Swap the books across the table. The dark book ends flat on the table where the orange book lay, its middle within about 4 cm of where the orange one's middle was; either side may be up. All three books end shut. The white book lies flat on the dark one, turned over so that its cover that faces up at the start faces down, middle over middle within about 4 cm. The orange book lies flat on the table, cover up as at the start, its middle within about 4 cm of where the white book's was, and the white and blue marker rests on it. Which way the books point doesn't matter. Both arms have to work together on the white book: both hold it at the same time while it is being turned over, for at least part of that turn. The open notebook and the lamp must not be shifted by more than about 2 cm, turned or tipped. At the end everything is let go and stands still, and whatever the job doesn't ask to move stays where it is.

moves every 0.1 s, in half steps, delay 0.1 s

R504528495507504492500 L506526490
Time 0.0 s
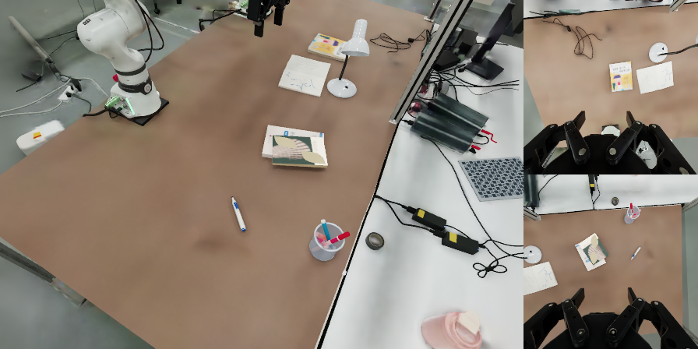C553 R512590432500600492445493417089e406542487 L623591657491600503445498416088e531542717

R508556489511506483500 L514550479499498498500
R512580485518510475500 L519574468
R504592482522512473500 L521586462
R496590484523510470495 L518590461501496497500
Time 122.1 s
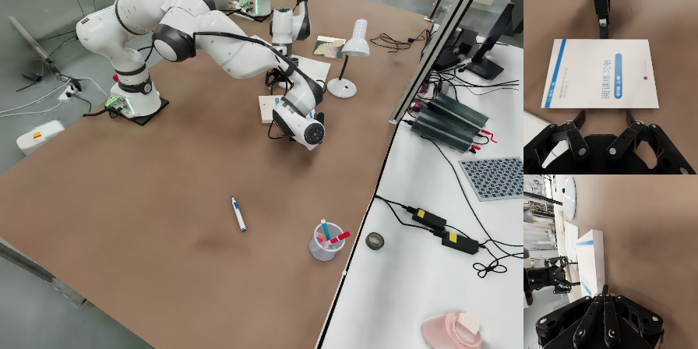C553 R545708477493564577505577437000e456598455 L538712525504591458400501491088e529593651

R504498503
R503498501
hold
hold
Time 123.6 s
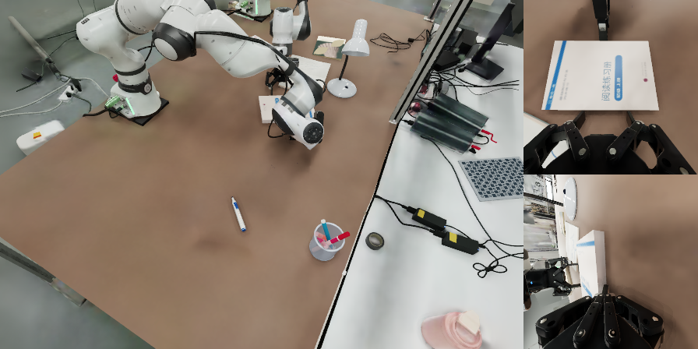C553 R545709479494563577504578437000e456597455 L539712524504591459400501491088e529594651

R499496512 L502502490
R499496512 L502502490
R499496512 L502502490
R499498512 L501502488
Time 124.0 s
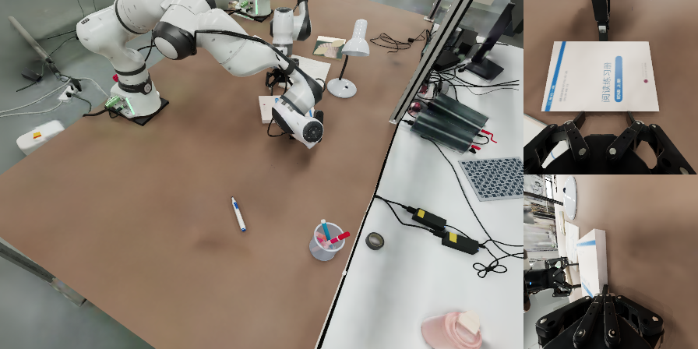C553 R545709480494563577504577437000e456597455 L539712524504591459400501491088e529594651

R500498513 L501502488
R499498516 L501502488
R499498516 L501502488
R499498516 L501502488
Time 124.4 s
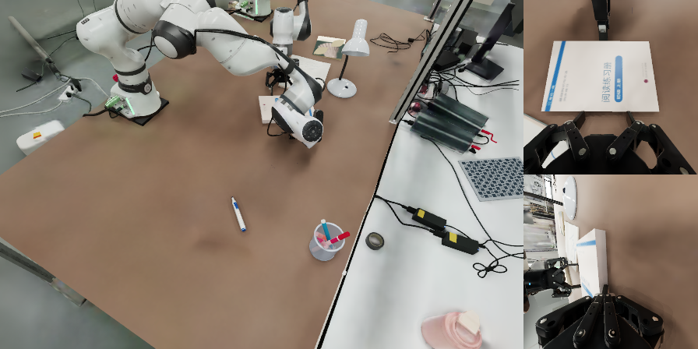C553 R545709480494564577504577436000e456596456 L539712524504591460400501491088e529594651

R499498516 L501502488
R499498516 L501502488
R499498516 L501502488
R499498516 L501502488
R499498516 L501502488
R499498516 L501502488
R499498516 L501502488
R499498516 L501502488
R499498516 L501502488
R499498516 L501502488
R499498516 L501502488
R500498518 L503502487
R498498519 L502502486
R499492521 L502502486
R499486521 L502502486
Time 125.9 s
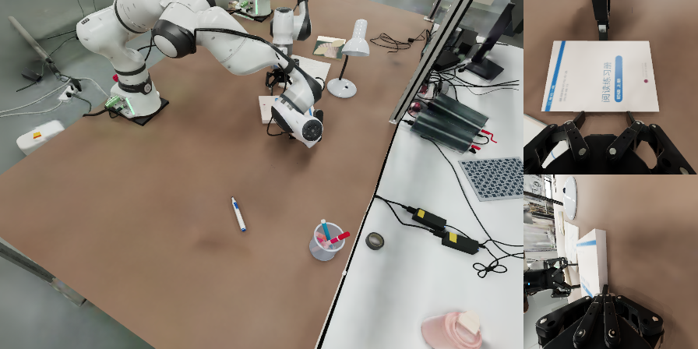C553 R545709480494564576505577436000e455595456 L539712524504592460400501491088e529595651

R499482523 L502502486
R499476525 L502502486
R499472525 L502502486
R498468526505498502500 L502502486
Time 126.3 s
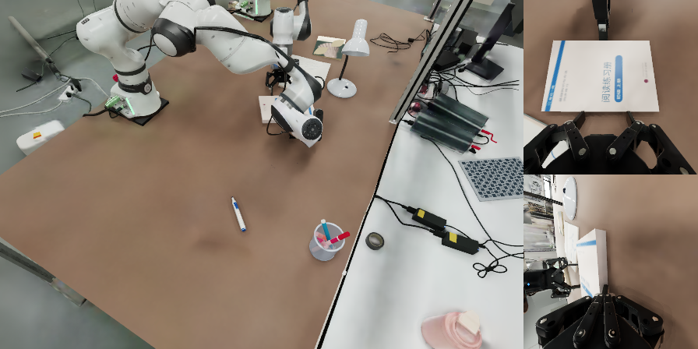C553 R545708480495565576505576435000e455595456 L539712524504592460400501491088e529595651

R499468528508498503500 L502502486
R499466528513498503500 L502502486
R499466528515498503500 L502502486
R498462530518498504500 L502502486
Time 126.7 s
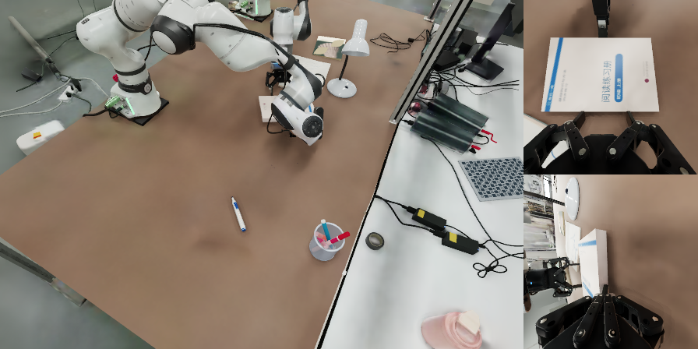C553 R545706480495565576506576435000e455593456 L539712524504592461400501491088e529595651

R498460530520498503500 L502502486
R498458530522498504500 L501502484
R498458530525498505500 L501502484
R498460530527496504500 L501502484
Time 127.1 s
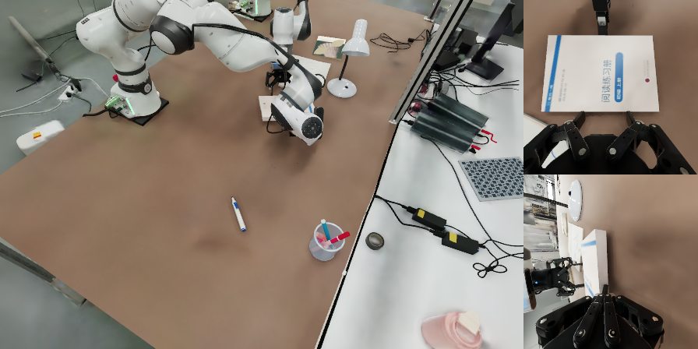C553 R545705481495563578505578437000e454593456 L539712524504592461400501491088e529594651

R498462530529496503514 L502502483
R500468530529496503500 L502500483494500501500
R500474530530496505506 L502500483494500501500
R500480534531496504493 L502500481493500499500
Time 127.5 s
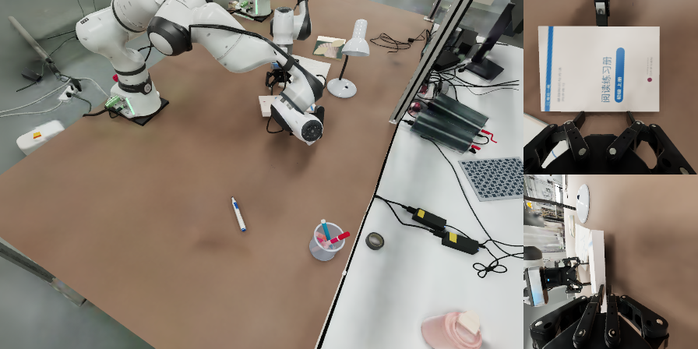C553 R545700481495558581504582442013e454593454 L539712524504592461400501491088e529594651

R500486531530494505500 L502500481493500499500
R501490529530496505500 L502500481493500499500
R501488529530496505507 L502498481493500499500
R501488529529496503507 L502498481493500499500
